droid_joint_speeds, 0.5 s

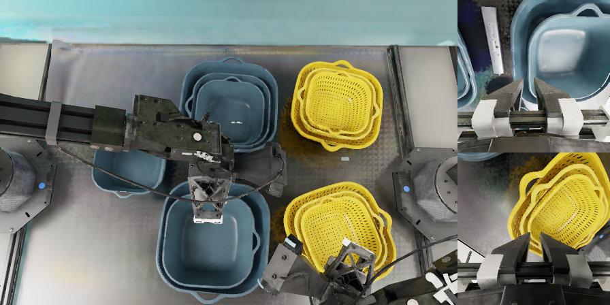R joints 34 10 17 -6 78 64, -163 -189 110, 23 -15 -96, 86 -44 27, 14. L joints 0 19 1 -7 70 4, -18 31 112, -11 0 -99, -99 2 11, 16. Camera -129 12 716, 29 -2 -96, 2 -100 3

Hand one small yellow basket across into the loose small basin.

[0.00, 0.00, 0.00, 0.00, -0.01, 0.00, 0.77, 0.00, 0.00, 0.00, 0.00, 0.00, 0.00, 0.73]
